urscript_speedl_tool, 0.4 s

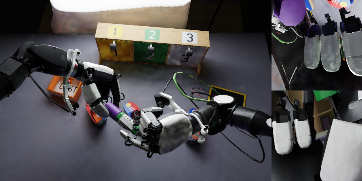R -8 549 136, -72 68 -15, 52 67 53, 54, tips 39 111 70, 42 33 75, 22 73 5, 37 71 -9, 48 71 -25. L -68 559 187, 76 -8 -64, 53 65 55, 30, tips 45 -99 70, 44 -42 73, 22 -72 11, 34 -72 -3, 47 -70 -18. Camera 726, 0 92 40, 100 0 0

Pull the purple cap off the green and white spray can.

speedl(in_tool([-0.044, 0.014, -0.127, -0.02, -0.18, 0.13]), a=5) # right
rq_move(89) # right
set_thumb([0.000, 0.000, 0.000]) # right
set_index([0.000, 0.000, 0.000]) # right
set_middle([0.000, 0.000, 0.000]) # right
set_ring([0.000, 0.000, 0.000]) # right
set_little([0.000, 0.000, 0.000]) # right
speedl(in_tool([-0.030, -0.043, -0.031, -0.15, 0.20, 0.26]), a=5) # left
rq_move(227) # left
set_thumb([0.000, 0.000, 0.000]) # left
set_index([0.000, 0.000, 0.000]) # left
set_middle([0.000, 0.000, 0.000]) # left
set_ring([0.000, 0.000, 0.000]) # left
set_little([0.000, 0.000, 0.000]) # left
